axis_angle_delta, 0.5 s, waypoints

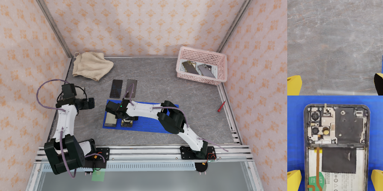R 234 108 17, 36 -3 -93, -7 -100 1, 85. L 270 365 109, 49 4 -87, 8 -100 0, 86. Camera -166 27 945, 50 -2 -86, -1 -100 2

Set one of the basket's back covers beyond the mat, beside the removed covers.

right position: 1.7 -1.6 7.2; rotation: 0.85 -0.40 0.34 4.7; gripper: 8.5
left position: 0.0 0.0 0.0; rotation: -0.01 0.98 0.22 0.1; gripper: 8.5
